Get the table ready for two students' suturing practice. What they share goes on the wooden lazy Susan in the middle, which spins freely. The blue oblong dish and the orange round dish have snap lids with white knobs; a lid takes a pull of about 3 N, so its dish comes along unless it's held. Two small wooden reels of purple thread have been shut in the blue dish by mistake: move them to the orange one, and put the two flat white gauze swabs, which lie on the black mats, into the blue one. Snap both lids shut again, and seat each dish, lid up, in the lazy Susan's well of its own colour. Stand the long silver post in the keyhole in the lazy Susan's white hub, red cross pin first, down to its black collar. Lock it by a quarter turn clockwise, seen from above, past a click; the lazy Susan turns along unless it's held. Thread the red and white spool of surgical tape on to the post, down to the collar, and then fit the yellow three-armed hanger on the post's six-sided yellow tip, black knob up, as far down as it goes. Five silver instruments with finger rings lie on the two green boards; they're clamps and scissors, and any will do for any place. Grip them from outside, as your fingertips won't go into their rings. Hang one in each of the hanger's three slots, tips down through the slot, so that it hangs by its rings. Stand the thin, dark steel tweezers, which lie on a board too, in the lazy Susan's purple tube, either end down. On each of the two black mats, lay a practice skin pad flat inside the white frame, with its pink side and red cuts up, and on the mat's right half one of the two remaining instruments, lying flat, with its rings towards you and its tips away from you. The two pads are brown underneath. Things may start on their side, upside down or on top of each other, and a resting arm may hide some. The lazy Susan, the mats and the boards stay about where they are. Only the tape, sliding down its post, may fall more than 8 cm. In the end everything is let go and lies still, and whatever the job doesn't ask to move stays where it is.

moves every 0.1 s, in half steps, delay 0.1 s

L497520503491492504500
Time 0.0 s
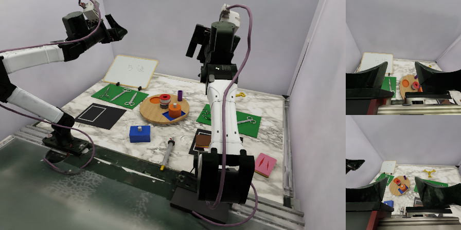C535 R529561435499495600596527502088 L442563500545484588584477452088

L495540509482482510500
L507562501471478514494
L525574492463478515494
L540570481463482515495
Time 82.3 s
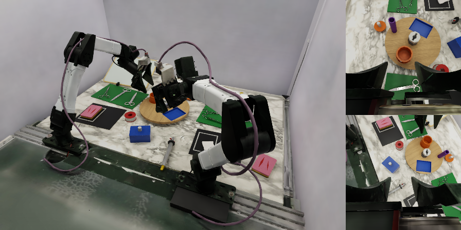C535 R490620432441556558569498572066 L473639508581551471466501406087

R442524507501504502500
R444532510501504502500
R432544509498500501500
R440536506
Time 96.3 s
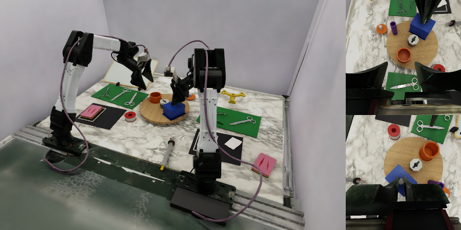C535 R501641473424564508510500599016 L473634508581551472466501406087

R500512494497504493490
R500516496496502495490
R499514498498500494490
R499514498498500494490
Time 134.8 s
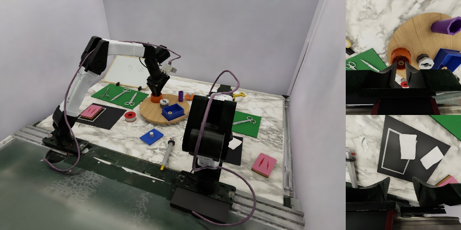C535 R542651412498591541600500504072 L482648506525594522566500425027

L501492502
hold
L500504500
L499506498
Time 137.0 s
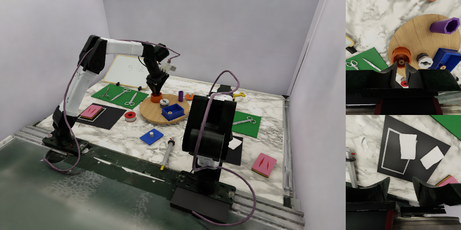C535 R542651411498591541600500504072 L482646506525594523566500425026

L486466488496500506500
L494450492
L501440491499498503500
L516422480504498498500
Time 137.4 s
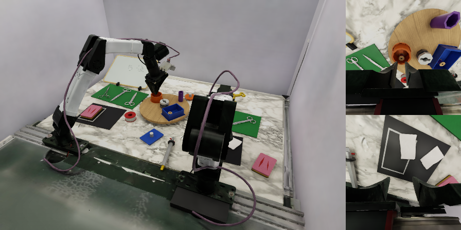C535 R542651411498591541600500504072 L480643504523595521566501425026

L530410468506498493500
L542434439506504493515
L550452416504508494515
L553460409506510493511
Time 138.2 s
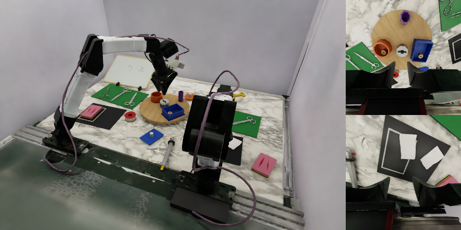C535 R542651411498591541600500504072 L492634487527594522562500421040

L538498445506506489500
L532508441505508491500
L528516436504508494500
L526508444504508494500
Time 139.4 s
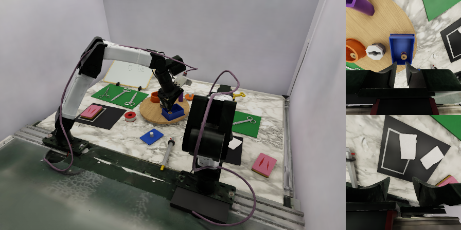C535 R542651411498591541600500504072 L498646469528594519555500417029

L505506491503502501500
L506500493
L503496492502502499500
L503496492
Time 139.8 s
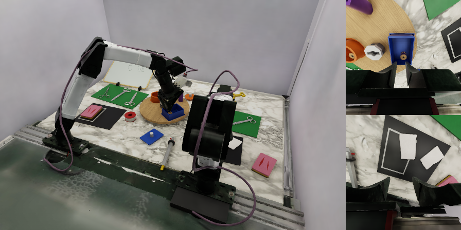C535 R542651411498591541600500504072 L498647469528594519555500417029

L503496492
L503496492
L503496492
L503496492
L503496492
L503496492
L504496494
L501496497
L500496500
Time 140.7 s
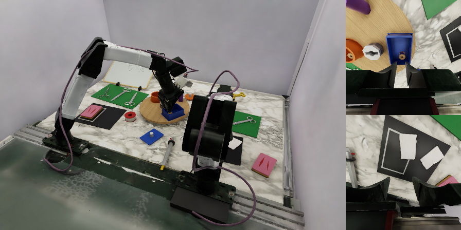C535 R542651411498591541600500504072 L499647468528594519554500416029

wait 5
L501496502
L501496502
L501496502
L503496501
L503498503
L508500503
L510500504501498497500
L514512507
L515524511
L513524510
L510534509
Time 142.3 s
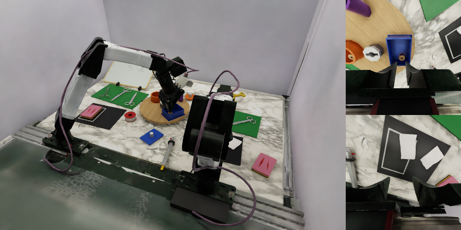C535 R542651411498591541600500504072 L500647468530593520554500416029

L504544509
L501550508496498506500
L497554508495498509500
L495558509496498510500
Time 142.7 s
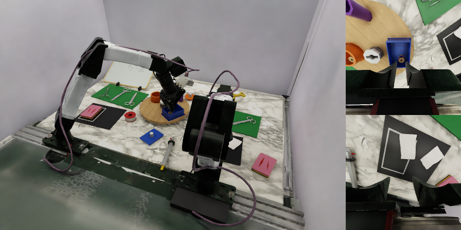C535 R542651411498591541600500504072 L502647469532592521554500416029

L494558507496498510500
L495546504495498509500
L497536503497498508500
L495534504497498508500
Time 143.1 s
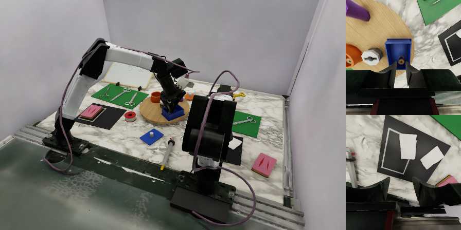C535 R542651411498591541600500504072 L502649469532593521554500416029

L495534504497498508500
L495534504497498508500
L495534504497498508500
L493534505497498508500
L495530504496498506500
L497522503
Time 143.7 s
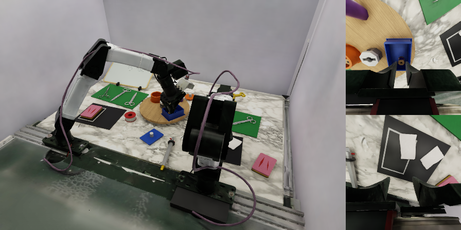C535 R542651411498591541600500504072 L502651469530593520554500416029

L501508502
L503496501
L503494501
L503494501
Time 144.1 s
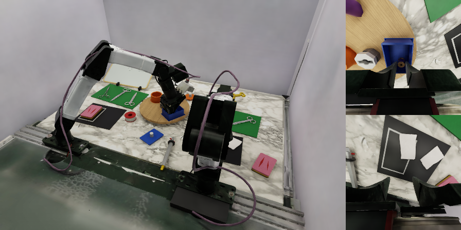C535 R542651411498591541600500504072 L501654469528594519555501416029

L503494503
L503494501
L503494501
L503494501
L504494498
L503494501
L503494501502500499471
L503494501502500499471
L503494501502500499482
L502496499500500500482
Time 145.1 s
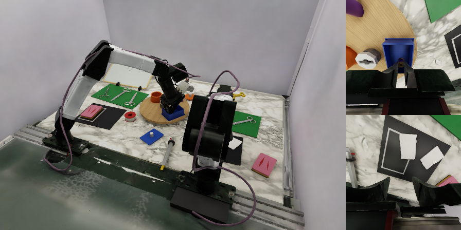C535 R542651411498591541600500504072 L501654469528594519555501416019

L502496499499500498482
L502496499
hold
hold
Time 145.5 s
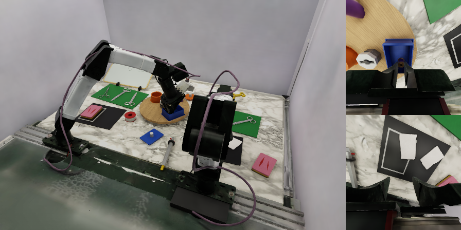C535 R542651411498591541600500504072 L501653469529594519555501416019

hold
L497498497
L494496496499500503490
L489484494
L485474489
L482462488500502504490
L481448486500502504490
L482432488500502504490
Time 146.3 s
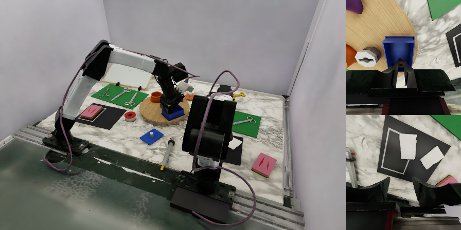C535 R542651411498591541600500504072 L500653469526595518555501417019

L480422489500502504490
L474410496
L466402501498502505490
L463390515
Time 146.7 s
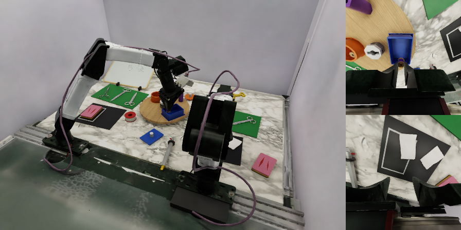C535 R542651411498591541600500504072 L499644468525595518555501417019

L467378525500502500490
L474376556505502491490
L477386579509500485490
L477414585511500485490
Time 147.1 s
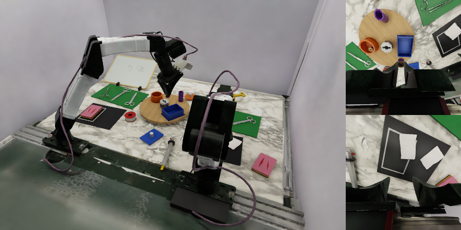C535 R542651411498591541600500504072 L498626475530593521557500418019

L482442586513500484490
L485466578513500484490
L495474556511504485490
L495486561513502484490
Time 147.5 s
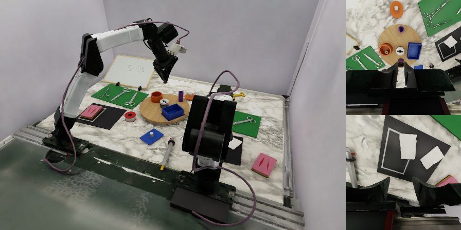C535 R542651411498591541600500504072 L495616489537589528561500421019

L486502564513500484490
L477516575514498486490
L484512561512498486490
L489522552512500488490
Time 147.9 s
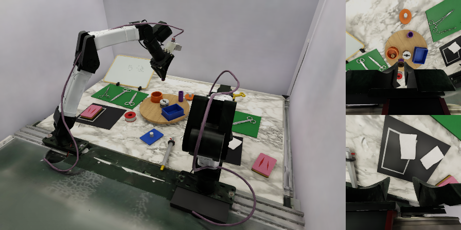C535 R542651411498591541600500504072 L491619499540586532564499423019

L489536537510502492490
L483554531507502495490
L487540525507502495490
L486540523505502496490
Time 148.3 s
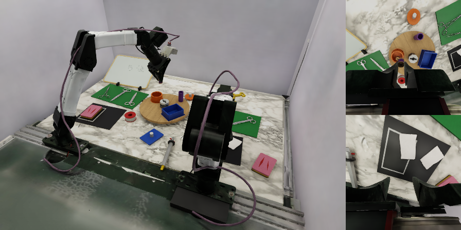C535 R542651411498591541600500504072 L488627504539586534566500425019

L488532518505502496490
L490534508503504497490
L489532505
L494518502503504497490
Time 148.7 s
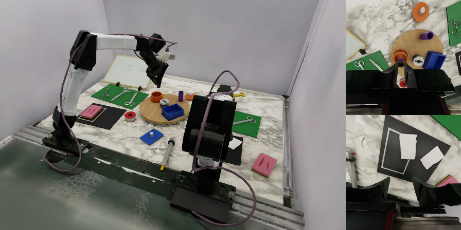C535 R542651411498591541600500504072 L485634507538586534567500426019

L496512502504504498490
L498506501504504498490
L497510499504506498490
L494518496
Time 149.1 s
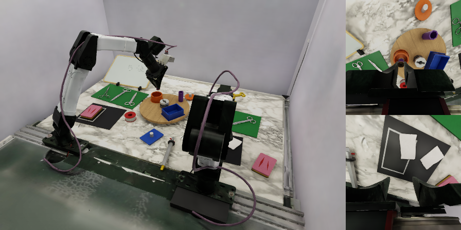C535 R542651411498591541600500504072 L484637507538586534568500426019

L491518495501504502490
L492514497
L495510498
L495508498
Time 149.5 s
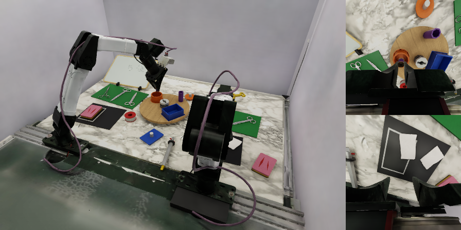C535 R542651411498591541600500504072 L484639507537587534567500426019

L494506496
L496502495
L496500495
L496502495
L496500495
L494502496
L494502496
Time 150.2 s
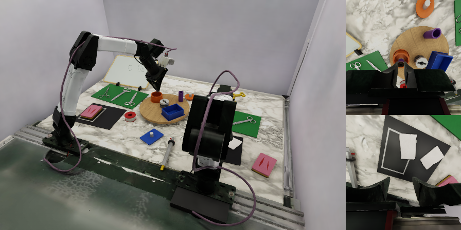C535 R542651411498591541600500504072 L484640507537587534567500426019

L497500497
L499494498
L503490501
L501494502
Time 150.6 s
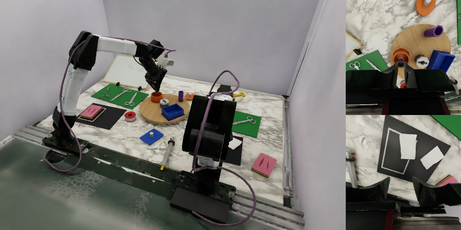C535 R542651411498591541600500504072 L483640506537587533567500425019

L500498500
L499504498
L499506498
L499506498
L503520501
L509534505500502500490
L503544503496502502490
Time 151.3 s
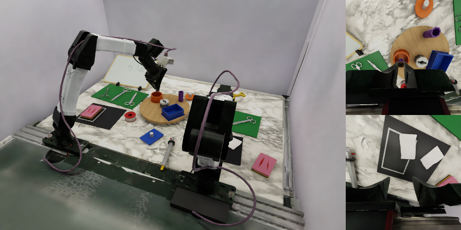C535 R542651411498591541600500504072 L484639507538586534566500425019

L500550500
L499546498495500504490
L504538505
L511526511499500503490
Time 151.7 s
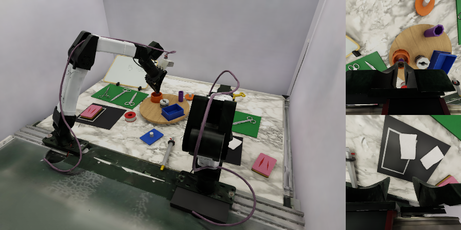C535 R542651411498591541600500504072 L483642506539586534565500424019

L515524515
L520524518
L524524520
L518520516
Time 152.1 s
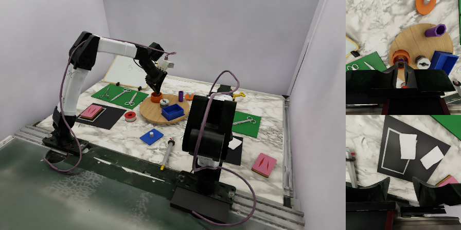C535 R542651411498591541600500504072 L484644507538586533565500424019

L510516509499498503490
L507514506
L507514506
L506514508499498503514
L505514507499498503507
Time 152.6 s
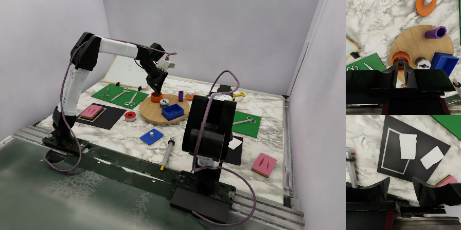C535 R542651411498591541600500504072 L485645507538586533565500424019

L507514506499498503506
L507514506
L507514506
L503512507
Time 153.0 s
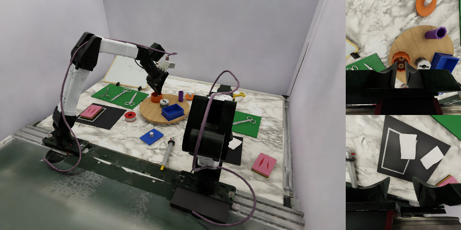C535 R542651411498591541600500504072 L485645508538586533565500424026

L500506504
hold
hold
hold
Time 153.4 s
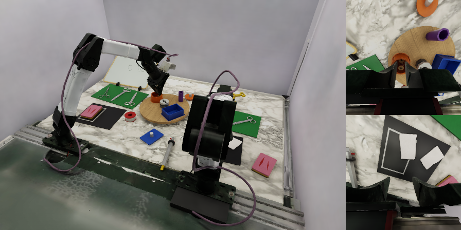C535 R542651411498591541600500504072 L486646508538587533565500424026

hold
hold
hold
hold
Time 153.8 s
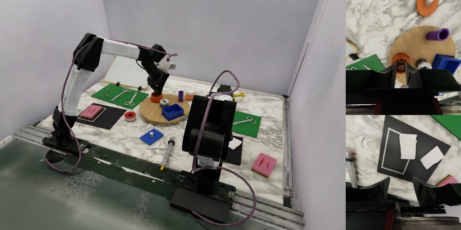C535 R542651411498591541600500504072 L485646508537587533565500424026

hold
R500496496498514501500 L497498497
R501494491496526502500 L492496492497500503500
R500488489496538502500 L489482489
R497482493500544500500 L486468488
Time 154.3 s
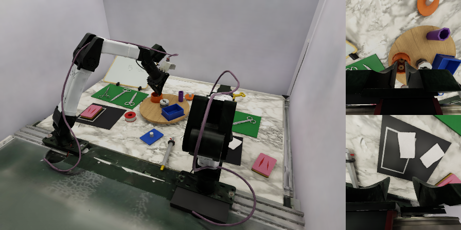C535 R542652411500592540600501498072 L485647508537587532566500425026

R494474502504546500500 L489448489497500503500
R492470512508546499500 L490434491
R494480516508538499500 L496422495
R497486519508530499500 L497428497501500497500
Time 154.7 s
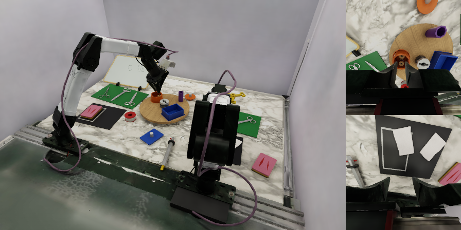C535 R539651409507592538598501481072 L484642507535589531566500425026

R501492519508524499500 L497436497
R506494519507518497500 L496452495501500497500
R503500518507512497500 L498458496
R505502517506508498500 L498466496503500497500
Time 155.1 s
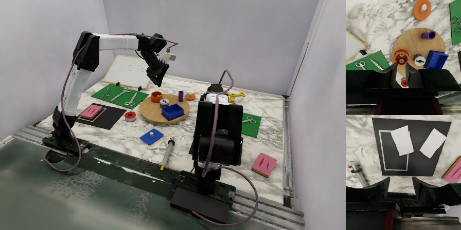C535 R538651410510592538596501472072 L485634508536588532566500425026

R504506516506506498500 L502466499
R503508512504506498500 L503472501
R503512507503506497500 L503476501
R504512505 L503484503
